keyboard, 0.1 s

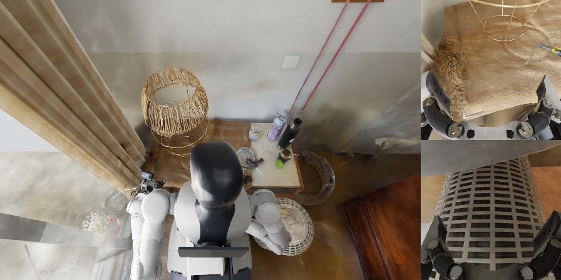R 305 1628 199, 46 89 -1, 2 0 100, 126. L -341 1198 447, 27 29 92, 96 0 -28, 126. Camera 1348, -1 86 50, 100 1 0

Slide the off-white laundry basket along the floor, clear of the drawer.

R> f3
